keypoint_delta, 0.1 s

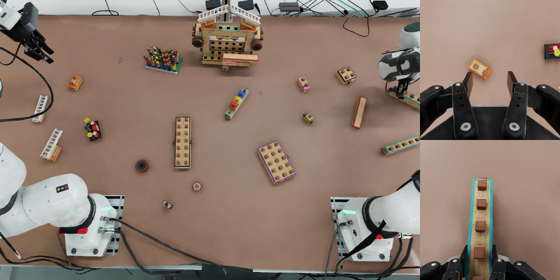R 854 1005 562, 44 86 -26, -53 1 -85, 32. L -643 838 643, 31 94 -10, 25 -19 -95, 51. Camera 1044, -1 95 33, 100 1 0

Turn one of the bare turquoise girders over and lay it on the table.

R502515507481502472515501526 L500498497500500500500500500
